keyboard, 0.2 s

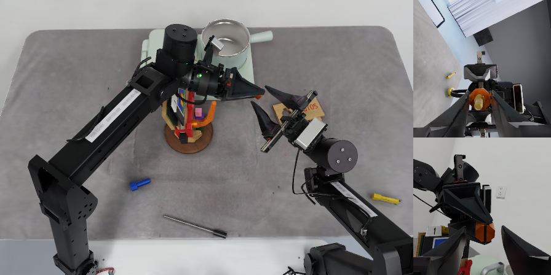R 121 544 344, -75 -34 56, 65 -24 72, 42. L 107 537 352, 97 18 -14, 11 -91 -40, 22. Camera 873, 0 91 42, 100 0 0

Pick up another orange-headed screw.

L> x22
